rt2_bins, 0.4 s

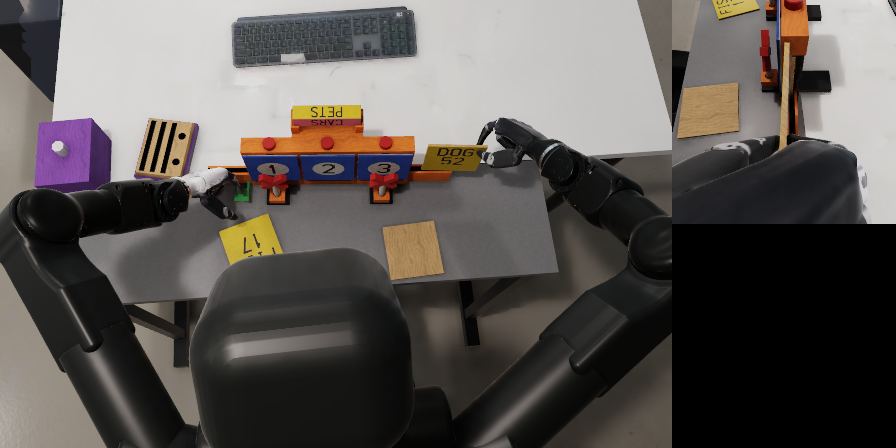R 507 -288 165, 1 70 -71, 100 -2 0, 4, tips -21 99 164, -22 129 171, -27 102 120, -46 104 116, -64 103 111. L 447 174 66, -28 -46 -84, 96 -8 -27, 54, tips -6 82 167, -6 151 177, 7 100 122, 26 105 118, 44 108 116. Camera 55 -34 1146, 31 1 -95, -2 -100 -2

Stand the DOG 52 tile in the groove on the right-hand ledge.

0 129 129 127 128 128 128 255 128 128 128 128 128 128 128 128 128 128 128 128 128 128 128 128 128 128 128 128 128 92 128 128 128 128 128 128 128 128 128 128 128 128 128 128 128
